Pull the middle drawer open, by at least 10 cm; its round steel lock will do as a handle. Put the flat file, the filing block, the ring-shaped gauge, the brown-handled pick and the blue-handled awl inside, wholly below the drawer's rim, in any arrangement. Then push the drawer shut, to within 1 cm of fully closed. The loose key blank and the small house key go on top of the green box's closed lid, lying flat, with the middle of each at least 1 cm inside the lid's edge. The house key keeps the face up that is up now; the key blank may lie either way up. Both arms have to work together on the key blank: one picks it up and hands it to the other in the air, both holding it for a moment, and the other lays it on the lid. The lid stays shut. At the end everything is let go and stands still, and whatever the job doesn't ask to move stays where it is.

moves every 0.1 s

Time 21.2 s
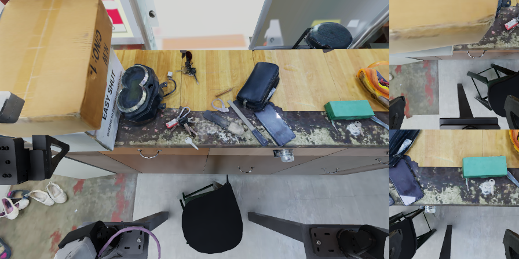C567 R619578295501587548600498501090 L426580276500589545600501499090

R494506503499500499500 L505503504506500503500
R489512507498499498500 L510506508511500506500
R473527512495495497492 L525514504516503508500
R461538516492493497492 L534518501519504509500
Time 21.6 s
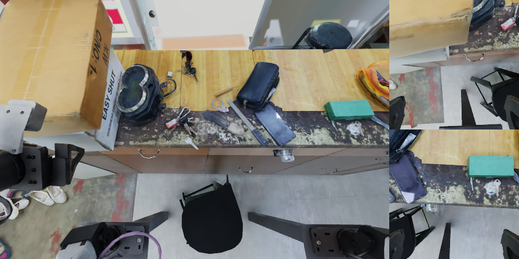C567 R612583296500589545600497507084 L434585275499586552599506491090

R450549519489490497489 L536519499519505509500
R446554521488489496493 L531517502519503507500
R444555520488488496489 L527514507519501506500
R443555519488488496493 L528514508520500505500
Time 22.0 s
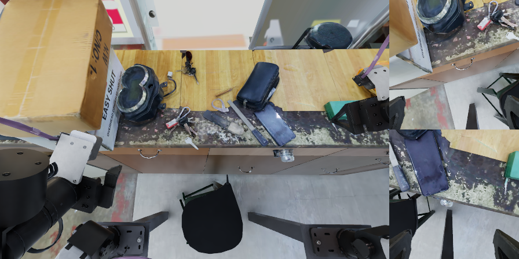C567 R592601301496595530596496526071 L449594271505577563595517472090

R444555518488488496490 L536511508523502503495
R444556517487487496493 L543510509526504501495
R444556515486486496490 L559514507529510501500
R443552515486486496493 L574518505531515501500
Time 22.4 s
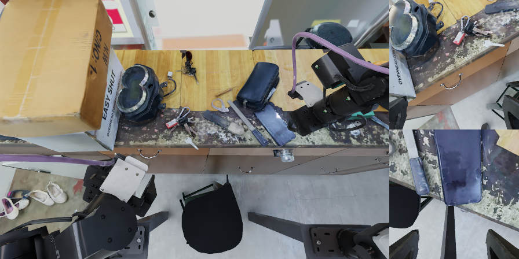C567 R574621305498599511590497543058 L468604269515565575584531456086

R444546516489487497491 L577522503529518502500
R447543515490487498494 L573521503527517502500
R461539512493491499495 L563512505525515500500
R473537511496494500500 L559506505523515498500
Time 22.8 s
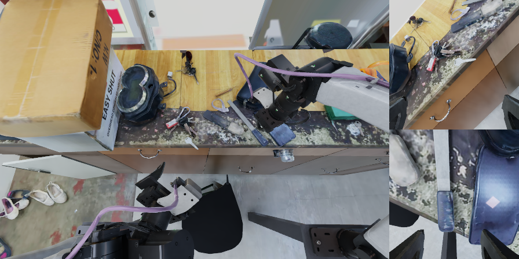C567 R558636311500600503584498554049 L489618268527552581567550446086

R489529502497497500500 L554503505522514498495
R497523497497498499500 L550501505520514497495
R499514494497499499500 L548499504519513497500
R501512492496499499500 L546498504518513497500
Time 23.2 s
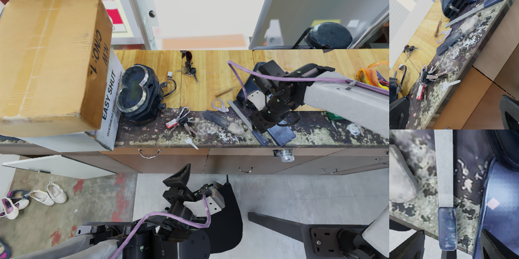C567 R556641313500600503584498554049 L503626269537541583554563444081

R501510492496499499500 L546498503518513497500
R501509491495499499500 L546499503518514497500
R501509491495499498500 L548500503519516498500
R501508491495499498500 L551500503520519498500
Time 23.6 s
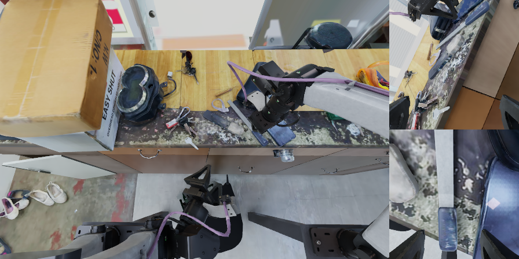C567 R556641313500600503584499554049 L515634269547533582539576447081

R501508492496499499500 L561506503523523501500
R501507492496499499500 L571509505526527503500
R501507492496499499500 L581521506527531507500
R501507492496499499500 L582531506527533511500
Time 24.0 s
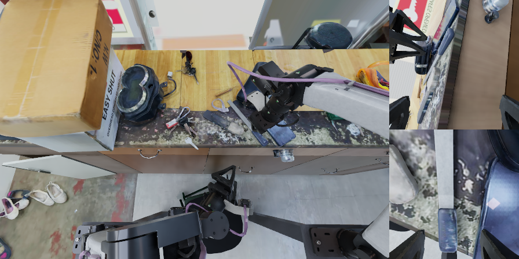C567 R556642313500600503584499554049 L535648272563525574515589457081

R501507492496499499500 L582535506527534511500
R501507491496499499500 L582538504528535512500
R501507491496499498500 L577538504526534511495
R502507491495499498500 L572541504524532511495
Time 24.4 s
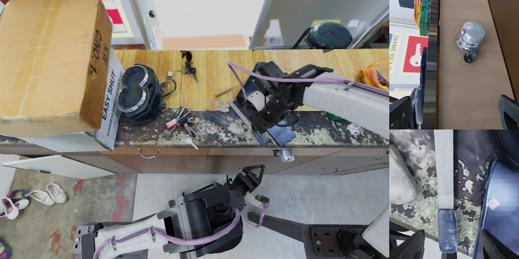C567 R556642313500600503584499554049 L558661276578518559496597476079

R501506491496499498500 L559536504520526510500
R501506492496499499500 L548535504516522510500
R501506492496499499500 L533527502511515507500
R501506492496499499500 L523520503508510504500
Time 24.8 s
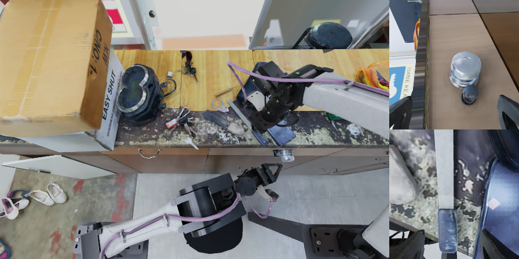C567 R556642313500600503584499555049 L577669281589513544487599497077

R501506492496499499500 L510516500504506503500
R501506492496499499500 L503512499502504503500
R501506492496499498500 L499510498500502502500
R502506492496499498500 L498509499
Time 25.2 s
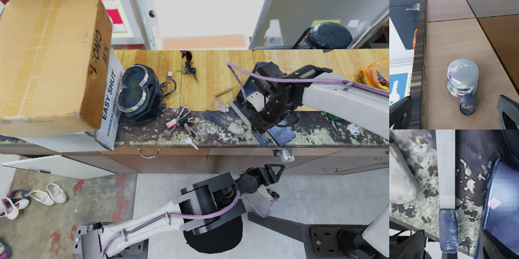C567 R556642312500600502584499555049 L579670280590513541485599500077

R502505494497499499500 L498508500
R502502495 L498508500
R501502496 L498508500
R501501497 L498508500
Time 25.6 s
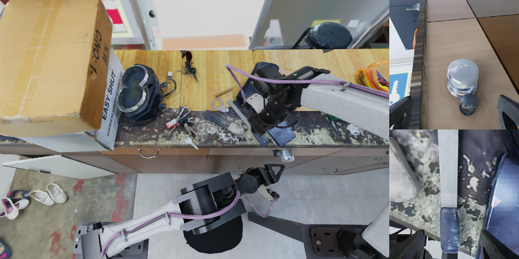C567 R556643311500600500583500555049 L579671280590513541485599500077

R501500498 L498508500
R501500498 L499507500
R501500498 L499503500
R501500498
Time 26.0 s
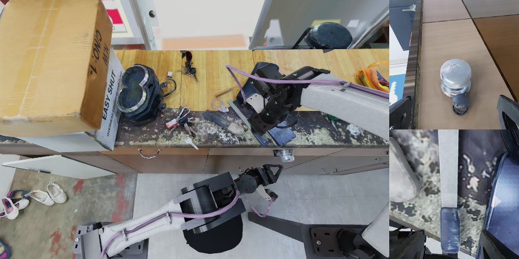C567 R556643311500600500583500555049 L578673280590515541484599500077

R501500498
R501500498
R501500498
hold
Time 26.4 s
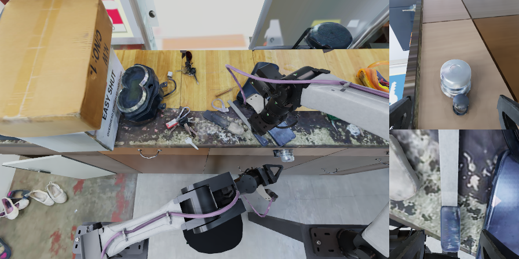C567 R556643311500600500583500555049 L578673280590515541484599500077

L501498500
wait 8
L508506506499501502500
L515513512498501505500
L524517520498501505495
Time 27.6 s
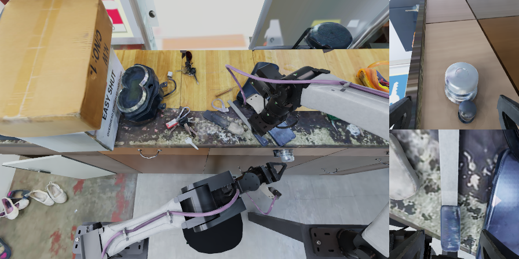C567 R556643311500600500583500555049 L581671282591513540486599500077

L526522524498500507495
L526525522498500507500
L525525518497500507500
L522519512498501505500
